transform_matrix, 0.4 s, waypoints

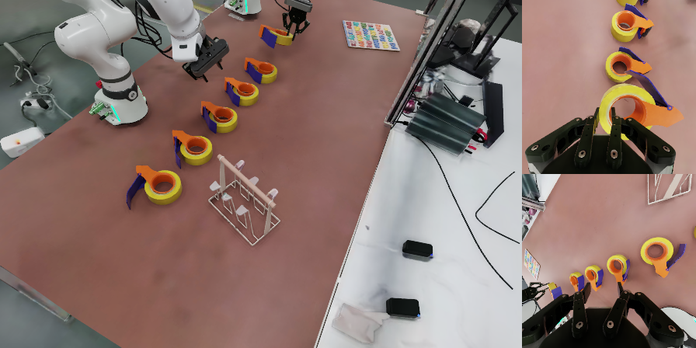R 363 -435 287, 7 41 -91, -40 -82 -40, 61. L 407 175 144, -9 -30 -95, -99 -10 12, 28. Camera 851 -1134 873, -22 55 -80, 89 45 6
right matrix: 0.916 -0.396 0.067 0.363 -0.387 -0.825 0.413 -0.435 -0.108 -0.404 -0.908 0.287; gripper: 0.061
left matrix: 0.131 -0.987 -0.090 0.407 -0.950 -0.099 -0.297 0.175 0.285 0.124 -0.951 0.144; gripper: 0.028

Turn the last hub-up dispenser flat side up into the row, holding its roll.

right matrix: 0.993 -0.065 0.094 0.351 -0.069 -0.997 0.043 -0.555 0.091 -0.049 -0.995 0.295
left matrix: -0.132 -0.988 -0.083 0.392 -0.990 0.135 -0.038 0.212 0.049 0.077 -0.996 0.104; gripper: 0.000
